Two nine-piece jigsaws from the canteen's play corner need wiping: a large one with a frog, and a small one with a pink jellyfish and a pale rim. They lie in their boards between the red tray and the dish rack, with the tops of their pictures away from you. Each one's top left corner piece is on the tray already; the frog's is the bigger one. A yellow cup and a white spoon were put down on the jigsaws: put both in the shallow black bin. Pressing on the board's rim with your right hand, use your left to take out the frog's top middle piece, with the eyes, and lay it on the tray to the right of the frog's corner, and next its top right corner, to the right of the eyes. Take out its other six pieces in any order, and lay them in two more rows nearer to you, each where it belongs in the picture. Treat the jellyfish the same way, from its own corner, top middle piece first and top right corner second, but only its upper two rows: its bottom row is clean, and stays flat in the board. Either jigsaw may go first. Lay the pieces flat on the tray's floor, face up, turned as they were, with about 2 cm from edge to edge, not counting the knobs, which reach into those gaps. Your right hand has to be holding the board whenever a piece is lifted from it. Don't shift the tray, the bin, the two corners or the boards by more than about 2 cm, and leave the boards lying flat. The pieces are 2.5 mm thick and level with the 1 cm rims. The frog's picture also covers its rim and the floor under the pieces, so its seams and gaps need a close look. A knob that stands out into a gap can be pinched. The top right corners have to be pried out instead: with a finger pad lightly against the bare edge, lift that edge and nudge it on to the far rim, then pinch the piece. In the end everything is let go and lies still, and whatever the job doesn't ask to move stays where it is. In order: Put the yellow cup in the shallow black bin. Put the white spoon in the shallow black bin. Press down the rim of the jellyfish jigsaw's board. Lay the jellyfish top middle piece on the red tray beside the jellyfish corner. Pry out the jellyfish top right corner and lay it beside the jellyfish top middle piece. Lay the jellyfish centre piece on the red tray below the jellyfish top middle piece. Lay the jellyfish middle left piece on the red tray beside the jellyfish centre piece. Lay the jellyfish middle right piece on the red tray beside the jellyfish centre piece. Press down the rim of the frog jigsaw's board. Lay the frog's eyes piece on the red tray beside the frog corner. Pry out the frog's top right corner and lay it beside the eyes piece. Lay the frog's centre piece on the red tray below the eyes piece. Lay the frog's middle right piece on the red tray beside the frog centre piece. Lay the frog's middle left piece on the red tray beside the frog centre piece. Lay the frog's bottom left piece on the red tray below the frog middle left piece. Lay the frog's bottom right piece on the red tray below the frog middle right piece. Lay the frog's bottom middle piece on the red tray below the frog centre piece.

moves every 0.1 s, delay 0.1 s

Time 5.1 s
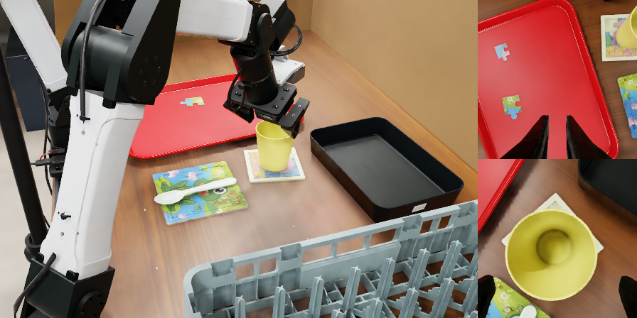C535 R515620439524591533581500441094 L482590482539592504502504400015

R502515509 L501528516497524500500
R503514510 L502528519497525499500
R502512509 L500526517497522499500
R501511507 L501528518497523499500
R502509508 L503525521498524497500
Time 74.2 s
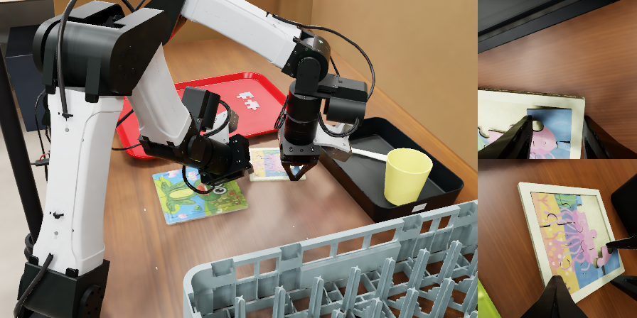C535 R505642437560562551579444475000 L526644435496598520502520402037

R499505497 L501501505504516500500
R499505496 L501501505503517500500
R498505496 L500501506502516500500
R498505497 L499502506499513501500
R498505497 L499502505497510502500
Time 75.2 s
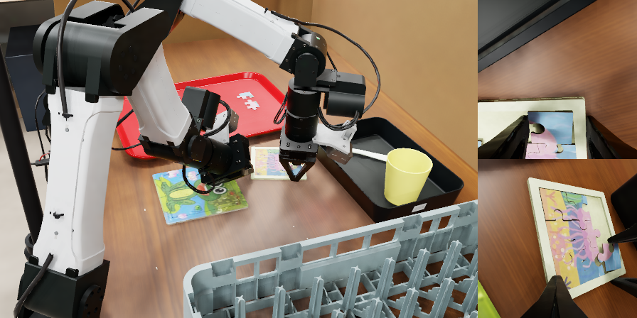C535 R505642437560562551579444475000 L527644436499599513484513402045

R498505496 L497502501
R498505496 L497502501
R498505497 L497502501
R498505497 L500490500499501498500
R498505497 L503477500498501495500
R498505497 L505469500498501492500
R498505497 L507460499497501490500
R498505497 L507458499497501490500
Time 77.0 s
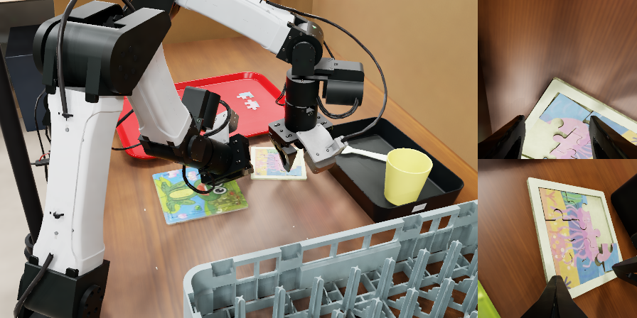C535 R505642437560562551579444475000 L526641437503599510409507460048

R498505497 L497483500495531498500
R498505497 L499480498496523496500
R498505497 L500479498496520496500
R498505497 L501479499496518496500
R498505496 L500481500496518497500
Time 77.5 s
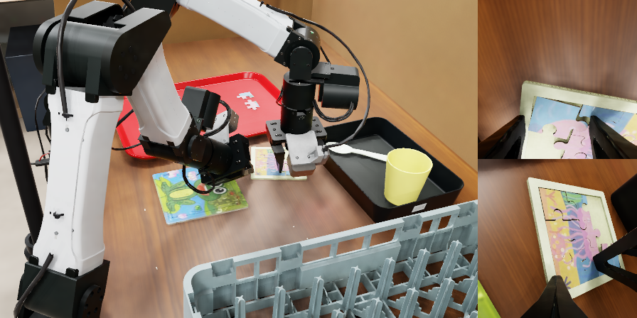C535 R505642437560562551579444475000 L525643438502600507401503487048

R498505496 L500482500496514497500
R498505497 L499484501496518498500
R498505497 L498486502496522499500
R498505497 L498485502497518498500
R498505497 L499485502498512498500
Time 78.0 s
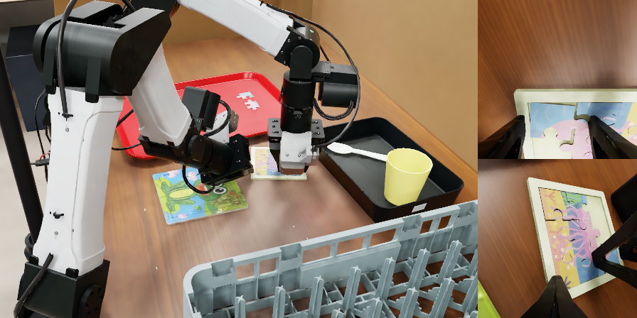C535 R505642437560562551579444475000 L524643438501600503400501508048

R498505497 L499485501498506498500
R498505496 L499485501498503498500
R498505496 L500485500498502497500
R498505497 L500485500498502497500
R498505497 L500485500498501497500
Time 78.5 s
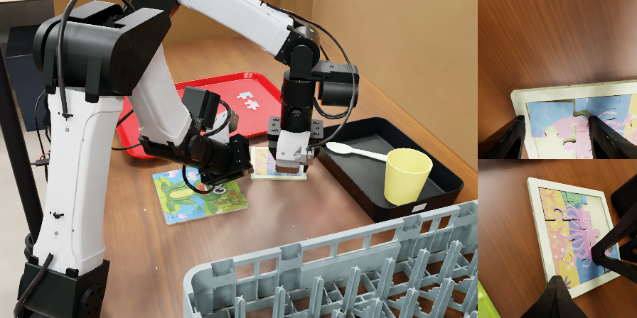C535 R505642437560562551579444475000 L524643438501600503401501513048

R498505497 L502486499498500497500
R498505497 L503488498499500497500
R498505497 L502493498
R498505496 L501497499
R498505496
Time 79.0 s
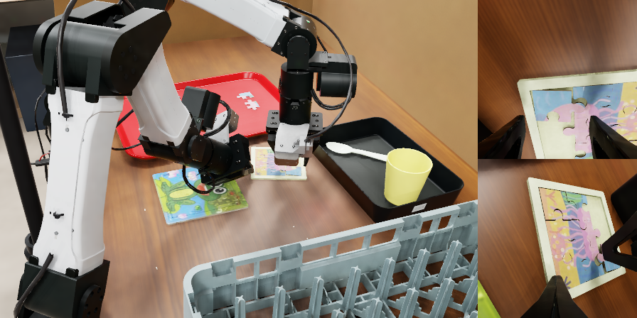C535 R505642437560562551579444475000 L525640438504600501401504514048

R498505496
R498505497 L500500499499476500470
R498505497 L500500499498453500470
R498505497 L500500499497433500486
R498505497 L500500500497423500500
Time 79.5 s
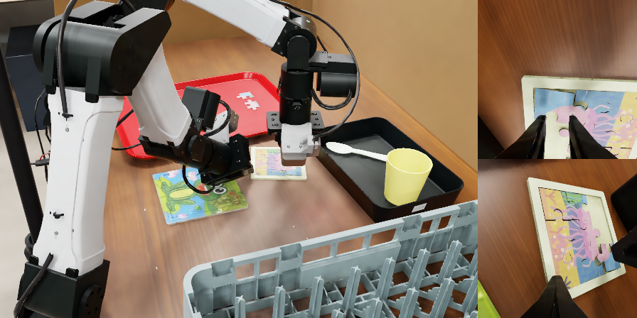C535 R505642437560562551579444475000 L524640438503600502400504491019

R498505497 L499500500497418501500
R498505497 L499500500497416501500
R498505497 L497500501498431501500
R498505497 L495500501499446500500
R498505496 L492500501499460500500
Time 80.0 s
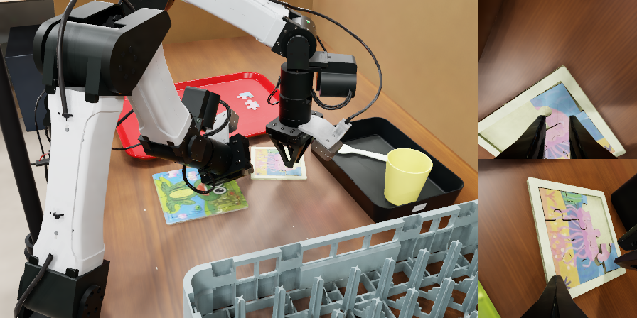C535 R505642437560562551579444475000 L524640437501600501444502417019

R498505496 L492499501499469500500
R498505496 L494499501500475499500
R498505497 L495500501500476499500
R498505497 L495501501500475500500
R498505496 L498501500500481500500
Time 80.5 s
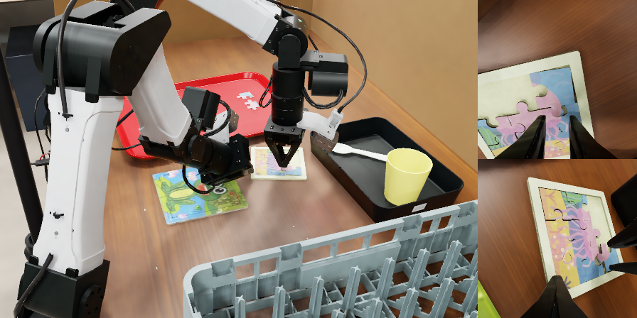C535 R505642437560562551579444475000 L521640437500600500476500403019

R498505497 L500501500500487499500
R498505497 L501501500501492499500
R498505497 L501500501501495499500
R498505497 L501500501501497499500
R498505497
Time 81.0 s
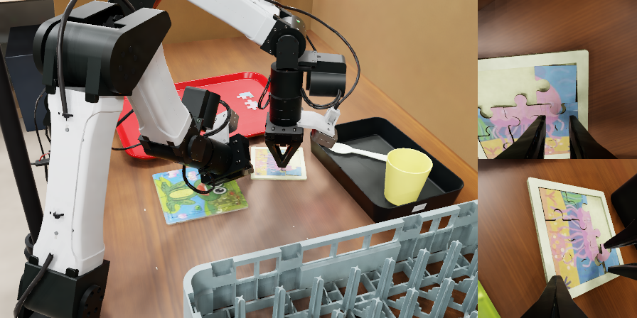C535 R505642437560562551579444475000 L521640437500600500488500401019

R498505496
R499505496
R498505496
R498505497
R498505497
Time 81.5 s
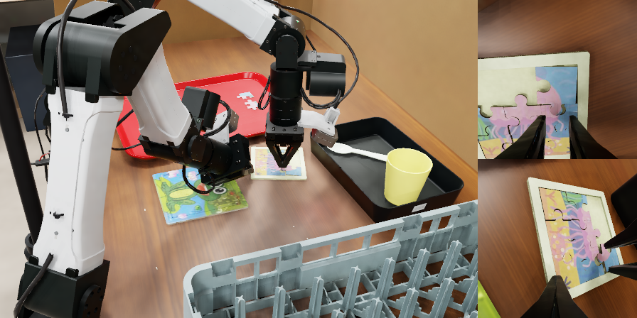C535 R505642437560562551579444475000 L521640437501600500490500400019

R499496499501500500500
R499488501503500500500
R500481502504500499500
R501475503506500499500
R501475504506500499500
R501477504506500498500
R501477505506500498500
R502477505506500498500
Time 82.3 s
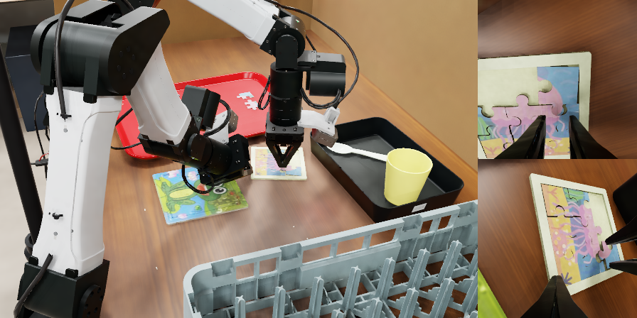C535 R504642436559564550580445476000 L521640437501600500490500400019

R502477504507500498500
R502477505507500498500
R503477506506500498500
R503480507506500498500
R503486506505500498500
R502493504
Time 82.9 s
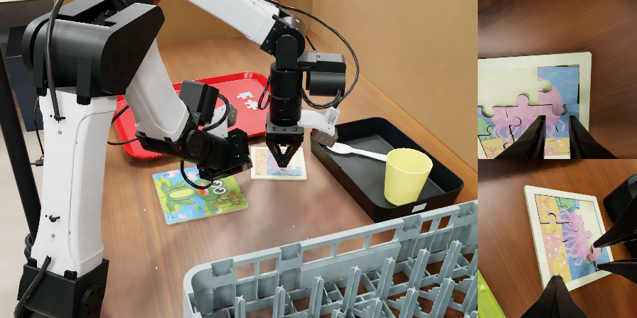C535 R504638436559561552579445475000 L521640437501600500490500400019

R501496502
R501498501
R501498501
R501498501
hold
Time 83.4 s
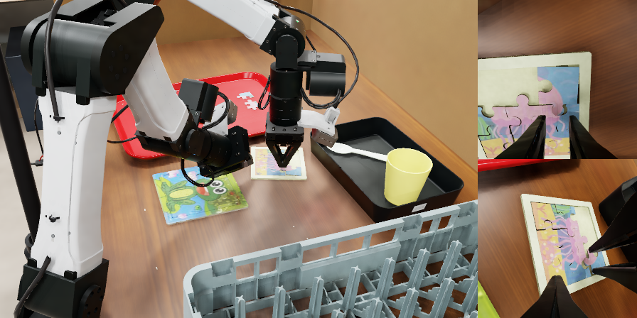C535 R504637437560560553579445474000 L521640437501600500490500400019

hold
R503500506499501500500
R506500512
R506500512
R504504509
R502512502497500502500
R501514501496500502500
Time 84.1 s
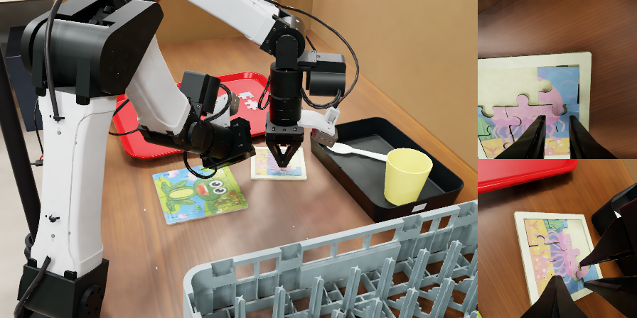C535 R506633440560558555578445472000 L521640437501600500490500400019

R501514501496500502500
R502514501496500501500
R502514501497501501500
R502514501496501501500
R502515501496500501500
R502514501497500501500
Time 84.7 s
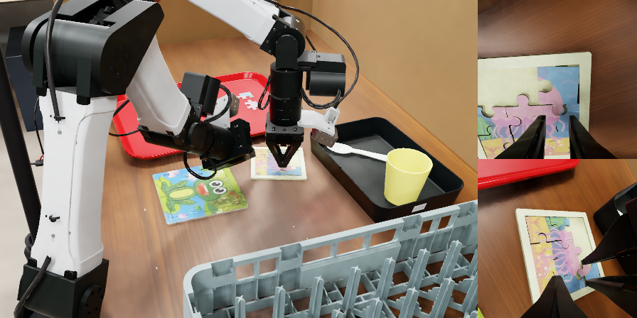C535 R505634440560559554579445473000 L521640437501600500490500400019

R502514501497500502500
R502514501496500501500
R502515501496501501500
R502515501496501501500
R502515501496500501500
R501515501497500502500
R501518500496500502500
R501521499495501502500
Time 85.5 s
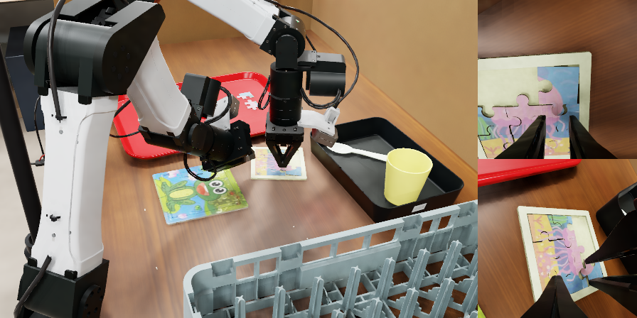C535 R505636440560560554579445473000 L521640437501600500490500400019

R502520499495501502500
R502518499496501502500
R502517500496500501500
R501518499496500502500
R501520499495501502500
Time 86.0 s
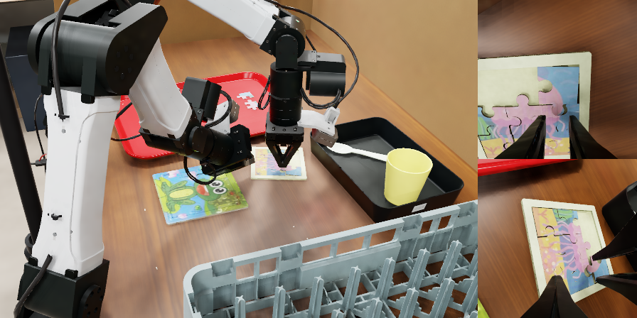C535 R505638439559561552579445475000 L521640437501600500490500400019

R502520499495501502500
R502520499495501502500
R501517499496501501500
R502515499496500501500
R502514500497500501500
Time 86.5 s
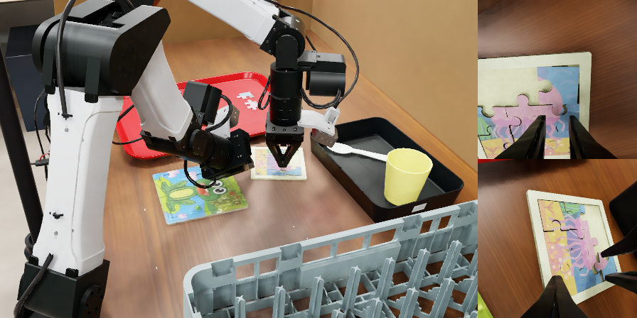C535 R505640439559562551580445476000 L521640437501600500490500400019

R501514500497500501500
R501514500496500501500
R502514499496501501500
R502510500
R501508499
R500508497
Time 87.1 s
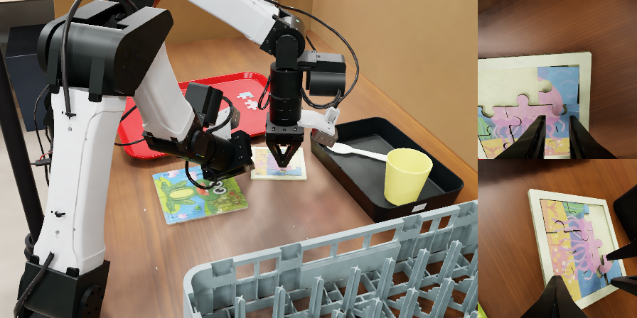C535 R505642440559563551580445476000 L521640437501600500490500400019

R499507496
R499507496
R499507496
R499507496 L501501500
R499506496 L503502499500500501500
R499506496 L503502499
R499506496 L503502499
R499506496 L503505499500500502500
R499506496 L502508500
R499506496 L503509499
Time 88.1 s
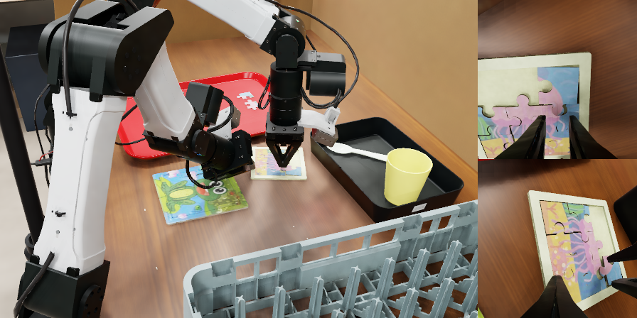C535 R505642440559563551580445476000 L521640437501600500490500400019

R499506496 L501512500501500503500
R499506496 L498515500501500505500
R499506496 L498518500501500505500
R499506496 L499518500501500505500
R499506496 L499516500501500504500
R499506496 L501513500501500503500
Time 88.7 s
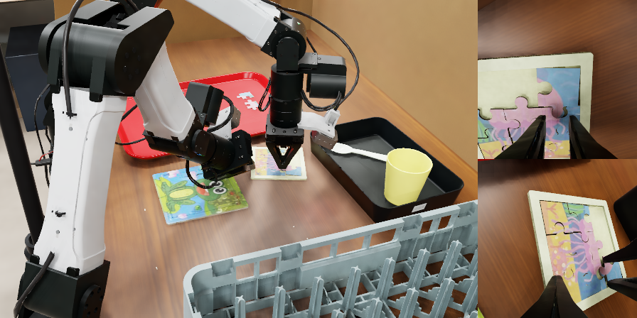C535 R505642440559563551580445476000 L521641437500600501490501400019

R499506496 L500512500501500503500
R499506496 L500512500501500504500
R499506497 L500512500501500504500
R499506496 L500510500
R499506496 L500505500
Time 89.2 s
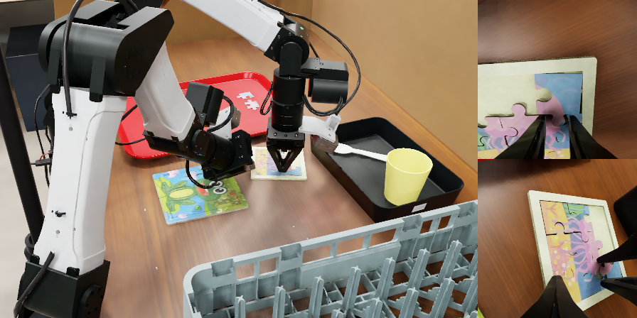C535 R505642440559563551580445476000 L521643437497600501490501400019

R499506496 L501502500
R499506496 L501502500
R499506496 L500502500
R499506496 L500502500
R499506496 L499502500
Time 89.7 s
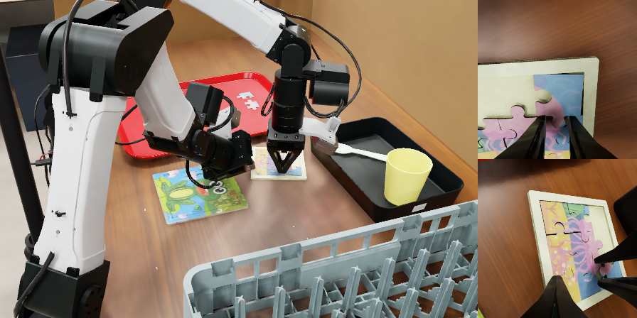C535 R505642440559563551580445476000 L521643437497600501490501400019

R499506496 L499502500
R499506496 L499502500
R499506496 L499502500
R499506496 L499502500
R499506496 L499502500
R499506496 L499502500
R499506496 L499502500
R499506496 L499502500
R499506496 L499502500
R499506496 L499502500
R499506496 L499502500
R499506496 L499502500
R499506496
R499506496 L499501500500500500488
R499506496 L499501500500500500488
R499506496 L499502502
R499506496 L499502503
R499506496 L499502504
